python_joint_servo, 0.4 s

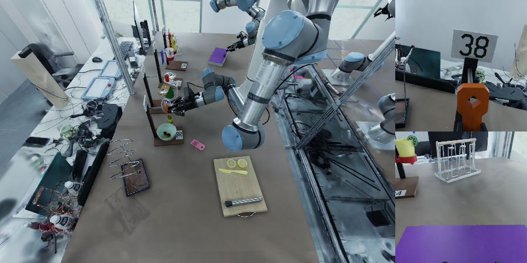R joints -48 -126 134 -141 48 196, 144 -590 118, 82 -26 -52, -30 -95 0, 54. L joints -34 -115 -112 74 48 105, 579 417 263, 92 10 -38, 16 -98 14, 22. Camera 403 1107 996, 1 -59 -80, -100 -4 2
right.servo_j([-0.845, -2.191, 2.339, -2.462, 0.843, 3.429])
right.gripper.move(0.054)
left.servo_j([-0.596, -2.015, -1.952, 1.291, 0.846, 1.835])
left.gripper.move(0.022)

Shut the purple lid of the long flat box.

left.servo_j([-0.516, -2.003, -1.831, 1.205, 0.672, 1.909])
left.gripper.move(0.000)
